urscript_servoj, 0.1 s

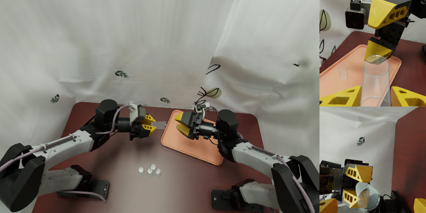R joints 25 74 23 39 -49 75, 240 -55 196, 26 96 -13, 6 -15 -99, 70. L joints -29 67 26 24 50 7, 215 46 203, 17 -97 -20, -97 -19 11, 25. Camera -138 4 871, 55 3 -83, 8 -100 2
servoj([0.4413, 1.2836, 0.3960, 0.6780, -0.8473, 1.3110]) # right
rq_move(65) # right
servoj([-0.5054, 1.1766, 0.4579, 0.4134, 0.8743, 0.1165]) # left
rq_move(186) # left

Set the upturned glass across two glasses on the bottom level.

servoj([0.3934, 1.2161, 0.5657, 0.2558, -0.8574, 0.9508]) # right
rq_move(68) # right
servoj([-0.5300, 1.0204, 0.5769, -0.0682, 0.8259, 0.3990]) # left
rq_move(193) # left
